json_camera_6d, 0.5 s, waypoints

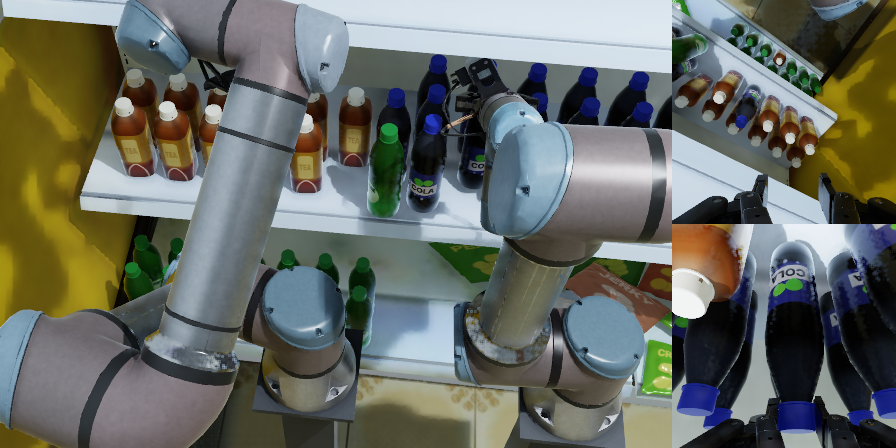R 269 -221 1454, 5 -32 95, -100 -5 4, 32. L -190 -261 1104, -22 15 96, -89 38 -27, 45. Camera 1792, 0 -57 -82
{"right": {"position": [0.269, -0.221, 1.454], "rotation": [-0.038, 0.947, 0.319, -0.998, -0.052, 0.035], "gripper": 0.032}, "left": {"position": [-0.190, -0.261, 1.104], "rotation": [0.408, 0.912, -0.049, -0.885, 0.382, -0.266], "gripper": 0.045}}

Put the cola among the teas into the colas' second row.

{"right": {"position": [0.269, -0.223, 1.461], "rotation": [-0.041, 0.941, 0.337, -0.998, -0.057, 0.040], "gripper": 0.000}, "left": {"position": [-0.190, -0.261, 1.104], "rotation": [0.408, 0.912, -0.048, -0.885, 0.382, -0.266], "gripper": 0.046}}
